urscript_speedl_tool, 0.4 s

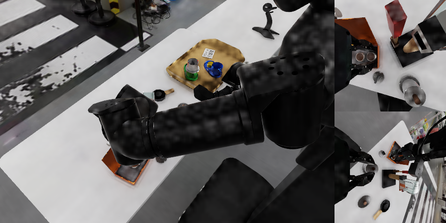R 76 819 563, -67 74 0, 0 1 100, 30. L -113 897 483, 0 100 1, 89 0 -45, 39. Camera 918, 0 79 62, 100 0 0

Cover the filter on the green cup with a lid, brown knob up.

speedl(in_tool([-0.009, 0.002, 0.056, 0.00, 0.00, 0.00]), a=5) # right
rq_move(187) # right
speedl(in_tool([0.000, 0.000, 0.000, 0.00, 0.00, 0.00]), a=5) # left
rq_move(255) # left
